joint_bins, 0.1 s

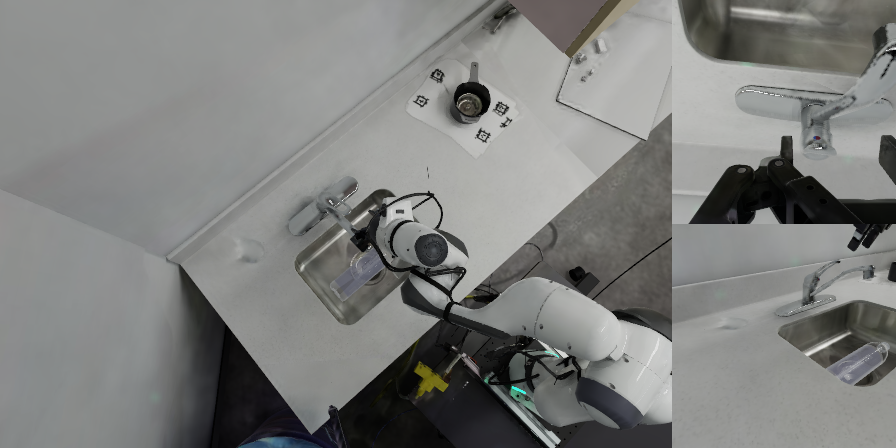R joints -17 3 25 -127 -13 160 15, 646 92 185, 49 1 -87, -6 100 -2, 64. Camera 499 327 1437, 15 -14 -98, -69 -72 0

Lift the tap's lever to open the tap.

129 132 127 130 122 130 133 68
